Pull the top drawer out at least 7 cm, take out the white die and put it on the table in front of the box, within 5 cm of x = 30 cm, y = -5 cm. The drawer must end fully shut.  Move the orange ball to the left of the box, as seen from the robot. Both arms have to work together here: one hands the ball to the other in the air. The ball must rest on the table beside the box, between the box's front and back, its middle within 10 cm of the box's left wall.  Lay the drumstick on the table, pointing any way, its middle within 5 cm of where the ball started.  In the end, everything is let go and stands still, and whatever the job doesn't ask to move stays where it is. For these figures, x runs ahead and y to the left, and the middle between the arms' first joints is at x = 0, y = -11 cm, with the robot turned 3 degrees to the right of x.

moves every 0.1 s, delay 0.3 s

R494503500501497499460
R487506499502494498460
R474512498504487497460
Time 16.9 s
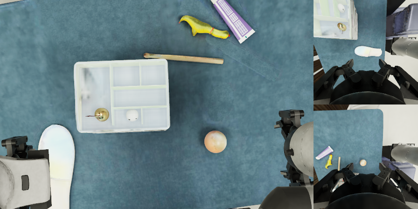C585 R561677245502600496511495401085e573589131 L435675234499600498509498400085e449590116

R463519497506482495460
R468519495505484496475
R466521493505483495485
R466521493506481495500
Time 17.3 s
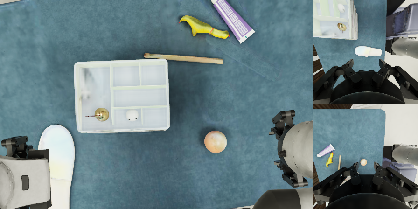C585 R557678246503600498516498401047e573589131 L435675234499600498509498400085e449590116

R474517495505484496500
R471519494506482495500
R468521495506479494500
R476518496505483495500
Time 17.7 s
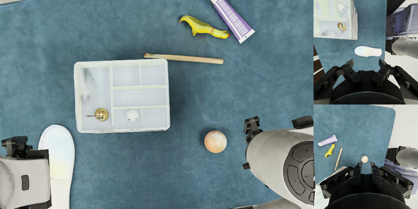C585 R546683245507600505533502405027e574589131 L435675234499600498509498400085e449590116

R472520496505481494500 L495500499501500496500
R468522497506479493500 L490500499501500491500
R475519498504483494500 L490500499501500491500
R470523497504482493500 L486500498502500487500
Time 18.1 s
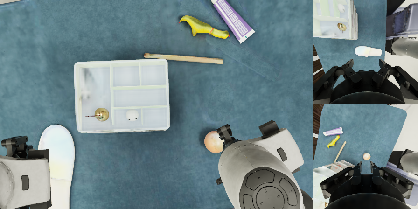C585 R537687244509599513548507413027e575590131 L434675234499600498509498400085e449590116

R467525498505480493500 L484500498503501483500
R461527499506477493500 L484500498503501482500
R457530497506475492500 L484499497502501482500
R455531496506474492500 L489499498501501486500
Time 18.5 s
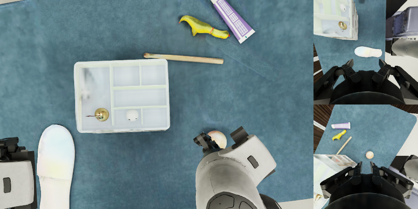C585 R529690244512597522563510423027e575589132 L431675233507600499510499401085e447590116

R454531496506474492500 L493500499500501489500
R454531496505474492500 L498500500499501493500
R454531496505475492500 L501501501499501495500
R468525498503484495500 L502501501498501496500
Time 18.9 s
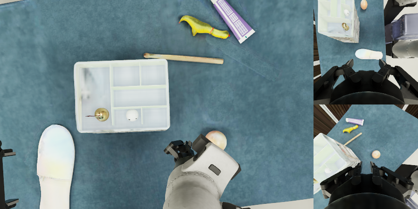C585 R516695244512593534580511442027e572587137 L425675232522598503510501401085e445590115

R467524501503485495500 L502501501498501497500
R464523503504483495500 L502501501498502497500
R470519504503487496500 L502500501498502497500
R465523501502485496500 L501501501499501497500
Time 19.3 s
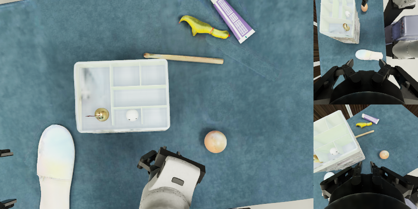C585 R504702241509590543593508464027e566585143 L425675232524597504510502401085e444590116

R461524501503483496500
R466521501502486497500
R464522500501487497500
R465521501500487497500
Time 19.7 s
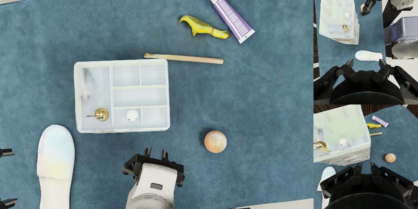C585 R496706242506586550598504480027e559584148 L425675232526597503509500400085e444590117

R468519502500489498500e491497554 L501499499
R473517507499492499500 L501499499
R479514512498495500500
R484513515498496500500
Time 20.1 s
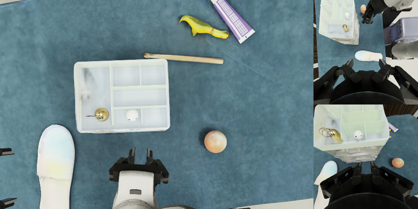C585 R488710242503583556600500494027e553584154 L425675232527596502509500400085e444589118

R486512514497497500500
R490511510497498500500
R492509508
R494508508
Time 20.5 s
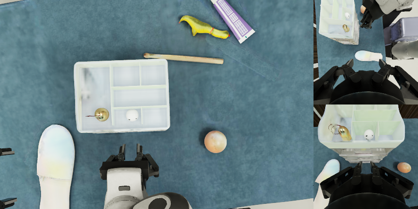C585 R482712244499582557600499503027e552583165 L425675232527596502509500400085e444589118

R495506509
R496506510
R497506509
R497507507
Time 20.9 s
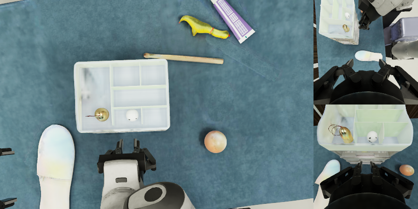C585 R480713247498583556600499505027e553584173 L425675232527596502509500400085e444589118

R498507504
R498507502
R498507502
R498507502
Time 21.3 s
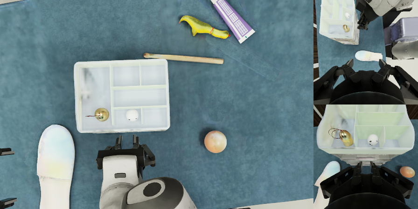C585 R480713249498582557600499505027e553584175 L425675232527596503509500400085e444589118

R498507502
R498507501
R498505500
R499503500
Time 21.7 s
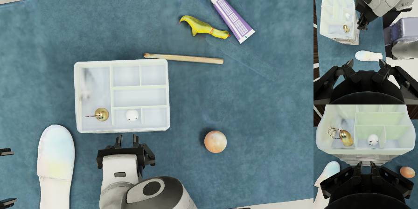C585 R480713250498582557600499505027e553584175 L425675232527596503509500400085e444590117

hold
hold
R500498499
R501498499
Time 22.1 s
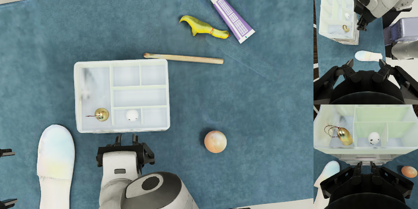C585 R479715250498584555600499505027e554584180 L425675232527596502509500400085e444590117

R501498500
R502498501
R502498501
R502498501
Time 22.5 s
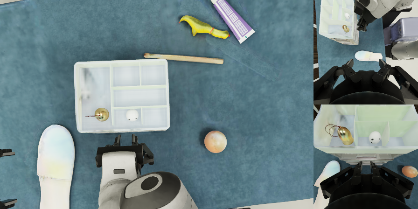C585 R479715250498584554600499505027e554584180 L425675232527596503509500400085e444590117

R502498501
R501498504
R501499507
R500499509
R499500509
R499501509
R498502507499501500517
R498504506498501500517
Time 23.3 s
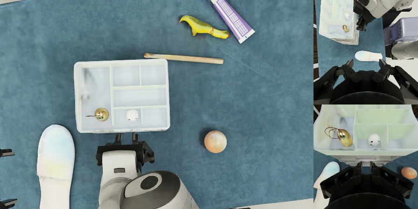C585 R479714251498583556600499505027e554584180 L425675232527596503509500400085e444590117

R497505505498500501516
R497506503
R497507502497500501500
R497507501496500501500
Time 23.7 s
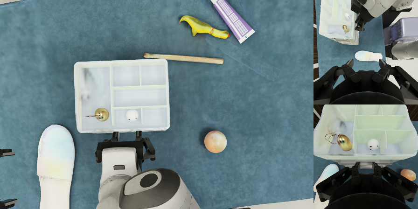C585 R480713254499582558600498504042e554584180 L425675232527596503509500400085e444590117

R497507501496500501500
R497507501496500501500
R497507501496500501500
R497507501497500501500
R498506501
R498504500
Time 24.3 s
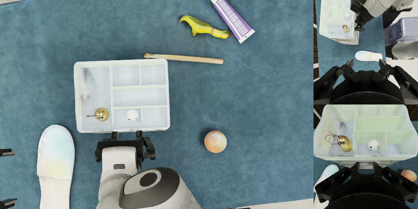C585 R479713254499582558600499504044e554585181 L425675232527596503509500400085e444590117

hold
hold
R500497499
R500496499
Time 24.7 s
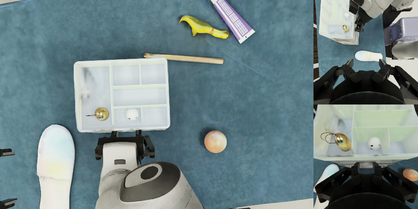C585 R479715255498584555600500503044e555585185 L425675232527596503509500400085e444590117

R500496499
R500497499
R500497499
R500497499
R500497499
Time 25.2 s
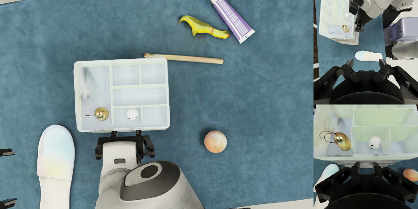C585 R479716255498584555600500504044e555585186 L425675232527596503509500400085e444590117

R500497500
R501497500
R502497501
R503498501
R503498501
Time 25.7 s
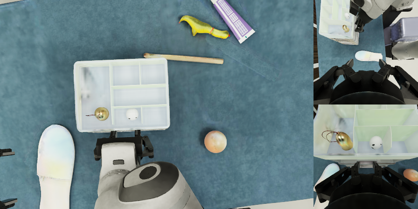C585 R478716254498584555600500504044e555585186 L425675232527596503509500400085e444590117

R503499500
R503499500
R503499500
R503500500500500499516
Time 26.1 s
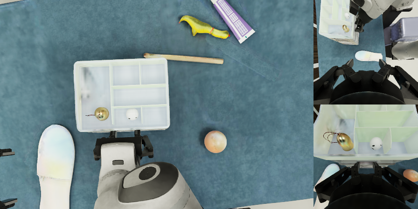C585 R478715254498583555600499505044e555585185 L425675232527596503509500400085e444590117

R503500500500500499516
R502500499500500500514
R501500499499500500507
R501500499499500500507
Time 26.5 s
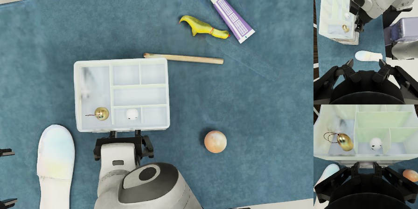C585 R478715255498583556600499505045e555585185 L425675232527596503509500400085e444590117

R501500499499500500507
R500500499499500500507
R500500499499500500507
R500500500499500500507
R500500500500500500507
R500500497500500500507
R501500494500500500507
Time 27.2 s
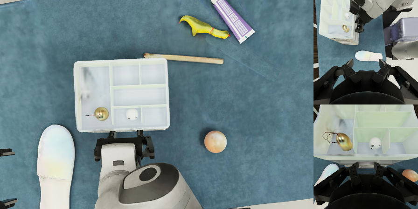C585 R479715254498583556600499505053e555585184 L425675232527596503509500400085e444590117

R501500489500500500507
R501500484500501500507
R501500478500501500507
R501500474500501500507
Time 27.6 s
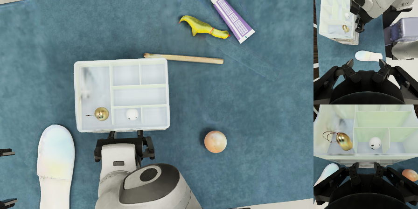C585 R479715254498583556600499505053e555585184 L425675232527596503509500400085e444590117

R501500471501501500507
R501500470501501500507
R501500469501500500507
R501500469501500500507
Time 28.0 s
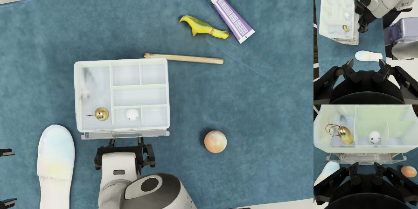C585 R479715249499584555600499505053e553584178 L425675232527596503509500400085e444590117

R501500469501500500507
R501500469501500500507
R501500470501500500507
R501500471501500500507
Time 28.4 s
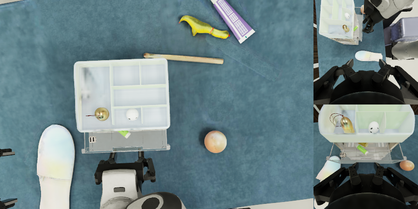C585 R480715241499584555600499505053e552584170 L425675232527596503509500400085e444590117

R501500478501500500507
R501500481501500500507
R500500484501500500507
R500500486500500500507
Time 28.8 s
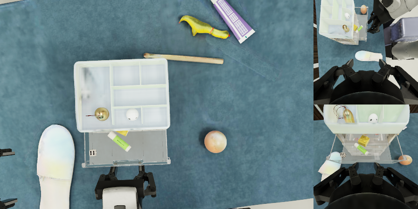C585 R480715233499584555600498504053e552584161 L425675232527596503509500400085e444590117

R500500487500500500507
R500500488500500501507
R500500488500500501507
R500500489500500500507
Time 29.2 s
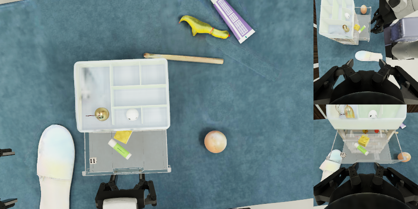C585 R480715228499583555600498504053e552584155 L425675232527596503509500400085e444590117

R500500490500500500507
R500500491500500500507
R499500493500500500507
R499500495500500500507
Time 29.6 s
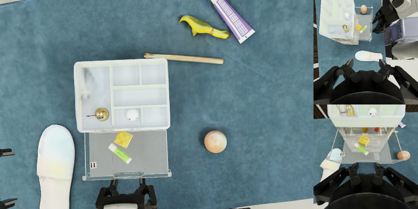C585 R480715225499583555600498505053e553584153 L425675232527596503509500400085e444590117

R499500496500500500507
R499500496500500500507
R499500496500500500507
R499500497500500500507
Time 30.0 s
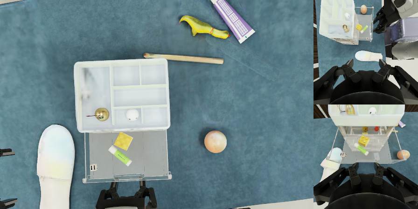C585 R481715224499583556600498505053e553584152 L425675232527596503509500400085e444590117

R499500497500501500507
R499500498500501500507
R499500499500501500507
R499500500500501500507
R499500501500500500507
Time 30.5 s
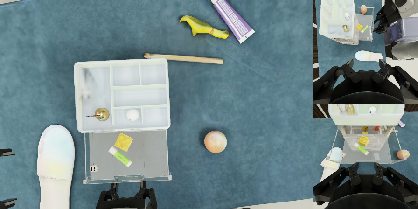C585 R481715224499583555600498505053e554584151 L425675232527596503509500400085e444590117

R499500501500500500507
R499500501500500500488
R499500501500500500488
R499500501500500500488
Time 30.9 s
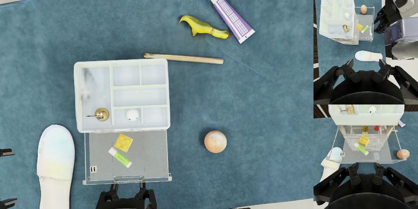C585 R481715223499583555600498505053e554584151 L425675232527596503509500400085e444590117

hold
hold
hold
hold
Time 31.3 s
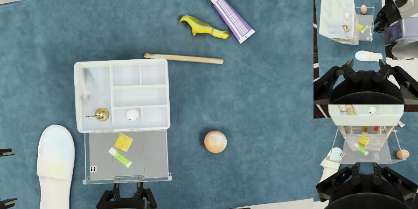C585 R481715224499583556600498504041e554584151 L425675232527596503509500400085e444590117

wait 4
R501500488
R502499476499501501500
R497484475496507502500
R494469479493512503500
R490457490491516503500
R486450498490518505500
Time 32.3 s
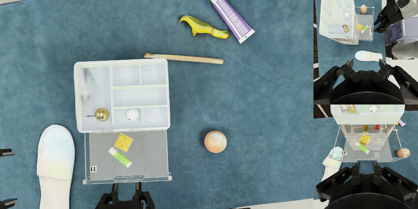C585 R480715222498583555600499504041e555584151 L425675232527596503509500400085e444590117

R487460503489519505484
R489472506487520505484
R492486508485520505485
R493495508484521505500
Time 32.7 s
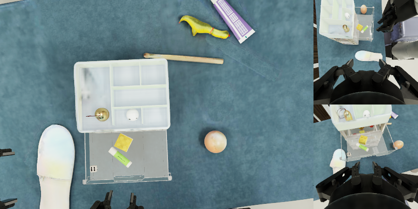C585 R476704217504588547599504485040e562584148 L425675232527596503509500400085e444590117

R492502508483521505500
R489507508482521505500
R487510509481522505500
R487510510481523506500
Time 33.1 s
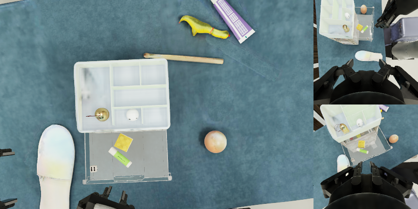C585 R475696219507592538594507466025e564584148 L425675232527596503509500400085e444590117

R486510511481523506500
R486509512481524506500
R486508512481524506500
R486508512481523506500
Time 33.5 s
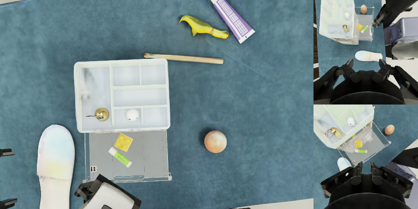C585 R473696222508597522582506443025e561583155 L425675232527596503509500400085e444590117

R486507512482523507500
R486507512482523507500
R486506512482523507500
R485505512482523507500
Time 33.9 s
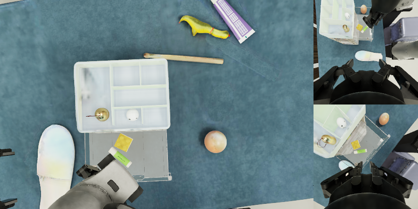C585 R471696226506600506566501425025e558582163 L425675232527596503509500400085e444590117

R485505513483524507500
R485505513483524507500
R485505513483522507500
R486504512485519506500
